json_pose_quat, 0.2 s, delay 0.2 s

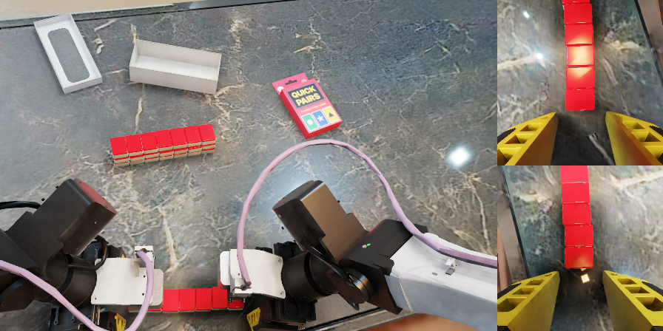R 155 -119 15, 1 46 -89, 100 -5 -1, 48. L 159 63 17, -2 -48 -88, -100 5 0, 51. Camera 3 15 693, 45 -18 -87, -9 -98 16
{"right": {"position": [0.155, -0.119, 0.015], "rotation": [0.167, -0.704, -0.669, -0.168], "gripper": 0.048}, "left": {"position": [0.159, 0.063, 0.017], "rotation": [0.179, 0.669, -0.700, 0.171], "gripper": 0.051}}

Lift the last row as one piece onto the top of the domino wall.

{"right": {"position": [0.155, -0.102, 0.016], "rotation": [0.215, -0.688, -0.660, -0.212]}, "left": {"position": [0.159, 0.048, 0.016], "rotation": [0.223, 0.658, -0.688, 0.211]}}
